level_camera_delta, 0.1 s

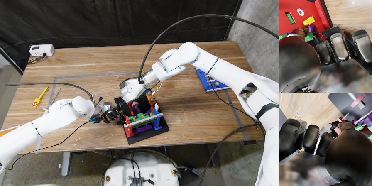R -50 708 423, -15 95 26, 96 7 27, 10, tips -14 -156 235, -14 -173 236, 3 -143 142, 23 -147 143, 40 -148 124. L -64 801 373, 70 59 -40, -22 71 67, 13, tips -40 155 228, -40 176 229, -19 151 138, 1 153 133, 18 163 120. Camera 875, 0 83 55, 100 0 0

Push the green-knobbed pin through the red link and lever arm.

R500500500500500500490t500500500i500500500m500500500r500500500 L492499499500500500487t500500500m500500500
